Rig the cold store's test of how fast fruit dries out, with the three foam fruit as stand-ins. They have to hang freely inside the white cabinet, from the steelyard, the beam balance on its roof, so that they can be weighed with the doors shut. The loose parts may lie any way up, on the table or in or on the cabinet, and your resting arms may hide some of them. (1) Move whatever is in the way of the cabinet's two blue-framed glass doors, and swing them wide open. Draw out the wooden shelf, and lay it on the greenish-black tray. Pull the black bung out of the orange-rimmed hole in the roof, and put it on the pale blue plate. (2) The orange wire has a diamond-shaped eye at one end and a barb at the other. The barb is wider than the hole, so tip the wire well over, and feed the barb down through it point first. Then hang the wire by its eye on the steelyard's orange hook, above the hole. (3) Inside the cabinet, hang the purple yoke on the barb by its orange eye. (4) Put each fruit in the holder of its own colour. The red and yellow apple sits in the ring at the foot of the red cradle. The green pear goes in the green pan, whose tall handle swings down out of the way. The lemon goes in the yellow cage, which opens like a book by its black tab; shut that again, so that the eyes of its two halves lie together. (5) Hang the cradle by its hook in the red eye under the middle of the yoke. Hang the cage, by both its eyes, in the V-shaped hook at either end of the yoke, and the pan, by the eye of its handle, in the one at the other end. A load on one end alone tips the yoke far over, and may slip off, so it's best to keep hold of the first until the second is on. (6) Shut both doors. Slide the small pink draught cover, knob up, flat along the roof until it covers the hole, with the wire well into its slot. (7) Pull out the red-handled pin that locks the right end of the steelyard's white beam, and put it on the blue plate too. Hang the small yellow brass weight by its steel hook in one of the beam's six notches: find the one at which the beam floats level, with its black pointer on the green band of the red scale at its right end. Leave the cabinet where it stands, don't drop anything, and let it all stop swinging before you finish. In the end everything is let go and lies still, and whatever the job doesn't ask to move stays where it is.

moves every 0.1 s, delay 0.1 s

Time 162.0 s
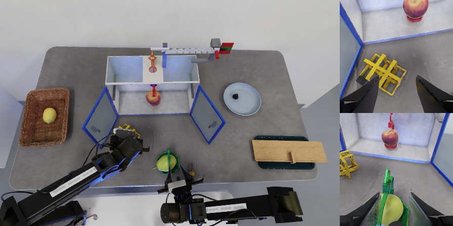C565 R521718293480531593598497522036 L474712318507572569599501489047

R493499505511508503500 L440505465491496500511
R496499504508506502500 L436507470491496501509
R499497503506504501500 L434510479493497502512
R501497502504503500500 L434512485494498503508
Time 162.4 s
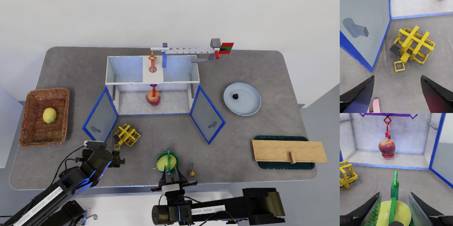C565 R517719294486521597599498514036 L451713305504578563600498496060

R502497502503502500500 L436511499497500504512
R503498501503501499500 L439510510500502505509
R504499501502501498500 L444506524503505506505
R505500501502501497500 L447502533504507506500
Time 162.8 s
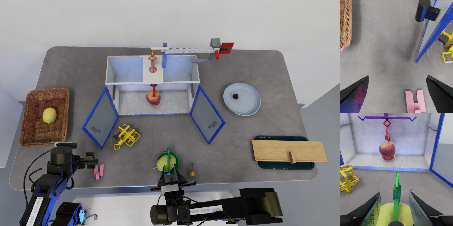C565 R516718294487519597599501513036 L424718305497581558600502503073

R504500501502501497500 L449502541503506505500
R504499501 L450502544503505505500
R504499501 L451503547502502503500
R504499501 L452505548501500500500
